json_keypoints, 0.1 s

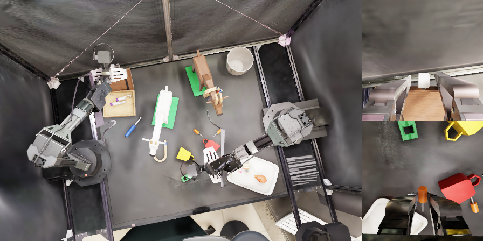R -115 -97 67, 5 -12 -99, 99 10 4, 13. L 393 271 141, 64 -8 -76, -14 -99 -1, 34. Camera -89 61 1346, 15 -4 -99, -19 -98 1
{"right": {"points": [-120.8, -82.3, 186.3, -130.9, -98.4, 66.7, -98.5, -95.2, 67.9]}, "left": {"points": [316.3, 281.5, 232.5, 389.3, 244.5, 140.6, 396.9, 298.4, 141.0]}}

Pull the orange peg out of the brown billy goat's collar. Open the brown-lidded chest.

{"right": {"points": [-135.4, -83.2, 164.8, -141.1, -104.5, 46.4, -121.2, -102.0, 46.7]}, "left": {"points": [316.6, 280.7, 234.8, 390.0, 242.6, 143.5, 397.9, 297.7, 143.8]}}
